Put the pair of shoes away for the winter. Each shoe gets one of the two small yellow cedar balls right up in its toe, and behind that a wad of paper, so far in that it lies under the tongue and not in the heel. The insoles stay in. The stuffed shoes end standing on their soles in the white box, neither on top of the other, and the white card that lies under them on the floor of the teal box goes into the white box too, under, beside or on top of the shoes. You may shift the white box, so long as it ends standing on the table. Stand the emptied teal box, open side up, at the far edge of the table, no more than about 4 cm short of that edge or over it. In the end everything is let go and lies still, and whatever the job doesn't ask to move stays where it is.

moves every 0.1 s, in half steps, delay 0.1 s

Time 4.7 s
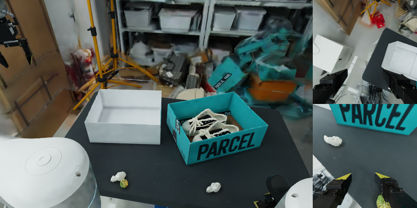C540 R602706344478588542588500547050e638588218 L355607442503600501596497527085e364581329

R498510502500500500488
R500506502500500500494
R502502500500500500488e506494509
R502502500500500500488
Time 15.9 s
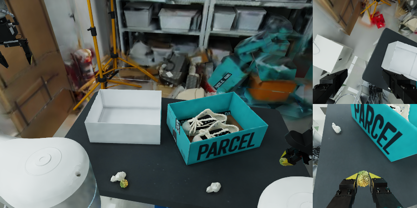C540 R631680383470595509520497598021e645554270 L355607442503600501596497527085e364581329

R414390658502438502500e477476636
R402400632501446506500e473482621
R406416605501456506500e473488602
R423436578503466505500e476492577
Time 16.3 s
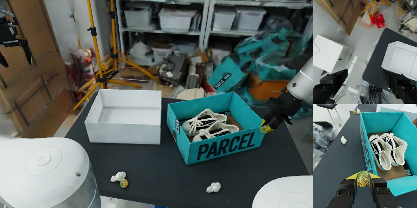C540 R616663405466594497485498599021e642550291 L355607442503600501596497527085e364581329

R451460548503480503500e484496547
R480484523500492502500e493500522
R497496507
hold
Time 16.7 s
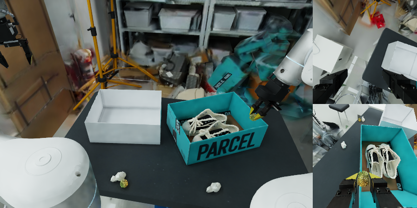C540 R607657413464593493473496596021e639549300 L355607442503600501596497527085e364581329

hold
hold
R499522513498500500500e501514522
R489574541493496508500e499552572
R471630572488490513500e491596625
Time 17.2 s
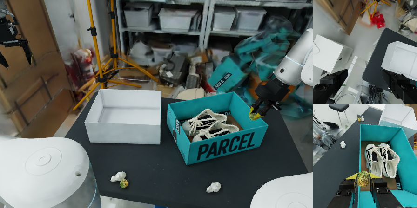C540 R607659415463593493472496596021e639552304 L355607442503600501596497527085e364581329

R450660589486486511500e473618655
R439640593490484508500e455608647
R452590572495488503500e455574604
R484542538e475532546
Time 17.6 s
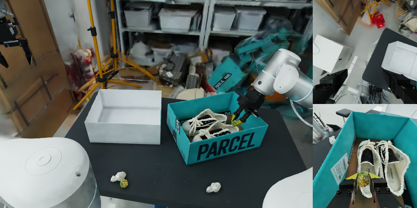C540 R596684430456588482462500593021e635570326 L355607442503600501596497527085e364581329

R507512513
R511504502
R504502499
hold
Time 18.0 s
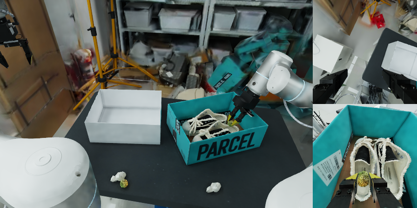C540 R595687434457588482462500592021e632574332 L355607442503600501596497527085e364581329

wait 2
R500512498
R500524498500502500500
R497532497
R497534497500502500500
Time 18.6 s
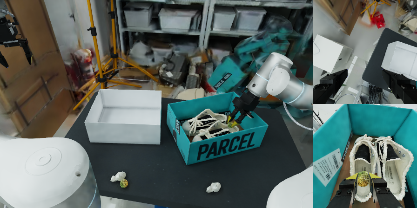C540 R595690433456588482463500593021e632576332 L355607442503600501596497527085e364581329

R497532497
R499528496
R497528497
R496530499
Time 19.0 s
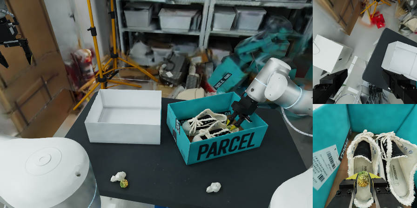C540 R595695433456588483464500593021e633578332 L355607442503600501596497527085e364581329

R495532497
R497520497500500498514
R500508498500500498511
R500502500500500500506
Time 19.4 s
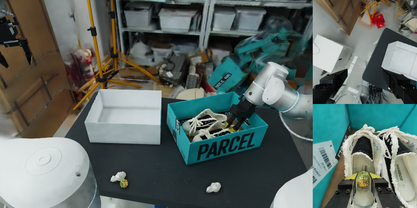C540 R594699433456588483464500593028e633581333 L355607442503600501596497527085e364581329

hold
hold
hold
R500488500
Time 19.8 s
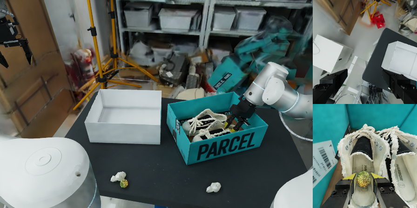C540 R594699433456588483464500593031e633580333 L355607442503600501596497527085e364581329

R502476500
R503466503
R503464503
R501464504
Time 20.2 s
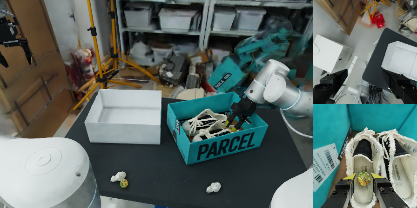C540 R595695433457588482463501593031e633578332 L355607442503600501596497527085e364581329

R499472504
R494474501503500497540
R487474497505500493540
R480470494504500491540
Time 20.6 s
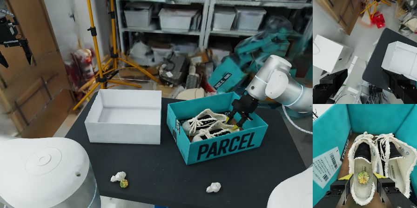C540 R595691433458589484464500593053e633575331 L355607442503600501596497527085e364581329

R478468495504500491521
R479468496504498491509
R480468494504498491500
R479468496507498492500
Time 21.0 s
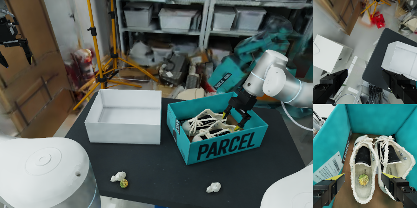C540 R592685432466593486464501593084e632567329 L355607442503600501596497527085e364581329

R483476498505498495500
R489486498
R496494501
hold
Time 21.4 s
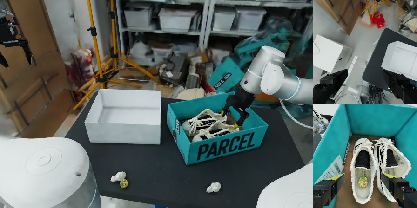C540 R590683431468594487463500593084e631564328 L355607442503600501596497527085e364581329

hold
hold
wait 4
R489500496
R478502493502500498500
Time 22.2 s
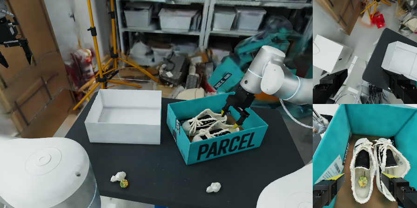C540 R590682431469594488464500593084e631564328 L355607442503600501596497527085e364581329

R469502488501500496500
R466502485501498496500
R466502487501498496500
R466502487
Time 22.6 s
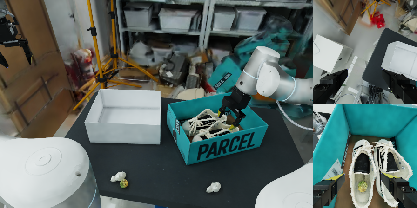C540 R584683429472595489464500593084e630562328 L355607442503600501596497527085e364581329

R466502487501498496500
R471502490
R471506490501498496500
R474512491503498495500
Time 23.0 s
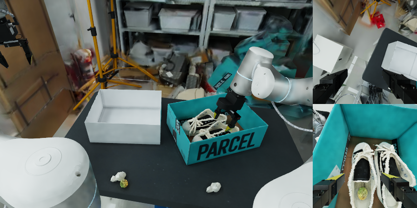C540 R580683428475596490465500594084e629560329 L355607442503600501596497527085e364581329

R473520490
R475526489
R488534492
R496536493
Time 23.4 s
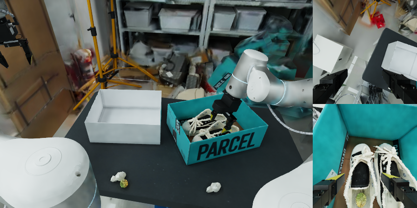C540 R576687427476597492463499593084e629561330 L355607442503600501596497527085e364581329

R499536494
R502532498
R501530496
R502526498
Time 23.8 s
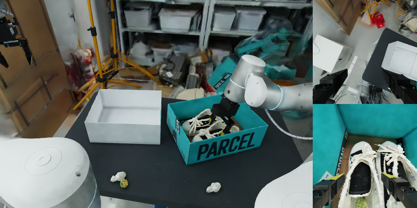C540 R575692427476597491463499593084e628563332 L355607442503600501596497527085e364581329

R502524498
R500522498
R500520498
R500518498
